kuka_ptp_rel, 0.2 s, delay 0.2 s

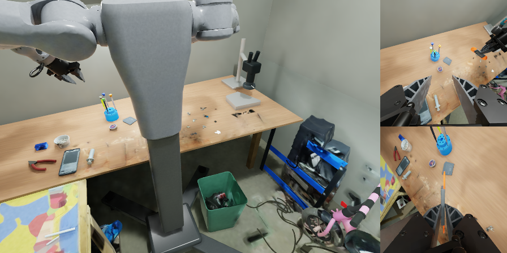R joints -14 -51 -11 -93 103 59 -5, 365 -35 198, -12 35 -93, 69 -64 -33, 5. L joints 57 14 -38 -123 -98 40 -7, 333 277 314, 35 -38 -85, -39 -89 23, 45. Camera -628 101 707, 75 -27 -60, -34 -94 -1

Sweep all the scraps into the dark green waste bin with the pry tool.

R: PTP_REL {A1 -0.26, A2 0.11, A3 -0.57, A4 1.35, A5 -1.95, A6 -1.56, A7 1.50}
R: GRIP(0.0)
L: PTP_REL {A1 -0.02, A2 0.04, A3 0.06, A4 0.00, A5 0.02, A6 -0.03, A7 -0.03}
L: GRIP(45.7)
